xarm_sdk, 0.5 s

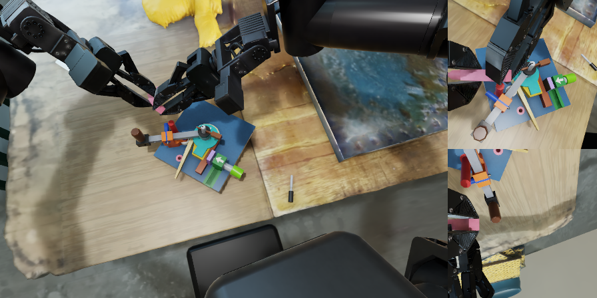R 462 110 217, -2 83 -56, 36 53 77, 16. L 498 134 204, -13 -45 -88, -50 80 -33, 16. Camera 170 38 709, 31 -8 -95, -25 -97 0
right.set_servo_cartesian([462.3, 109.5, 217.3, 126.2, -18.0, 168.6])
right.set_gripper_position(133)
left.set_servo_cartesian([498.1, 133.5, 204.4, -159.4, -19.2, -155.0])
left.set_gripper_position(131)

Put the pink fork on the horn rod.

right.set_servo_cartesian([463.0, 109.6, 217.4, 126.1, -18.1, 168.6])
right.set_gripper_position(0)
left.set_servo_cartesian([498.1, 133.5, 204.5, -159.4, -19.2, -155.0])
left.set_gripper_position(305)
